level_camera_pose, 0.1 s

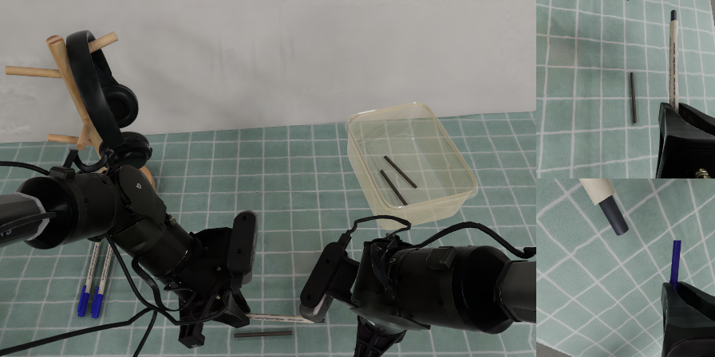R 129 565 196, 18 97 19, 51 -26 82, 6. L -55 540 193, 49 85 -21, -7 -20 -98, 8. Camera 641, -3 80 60, 100 4 0
R532641299518597519551474582006 L486635298549585479493480402008

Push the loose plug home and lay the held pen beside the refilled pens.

R532635295526590536548456576000 L486635298549585479493480402000
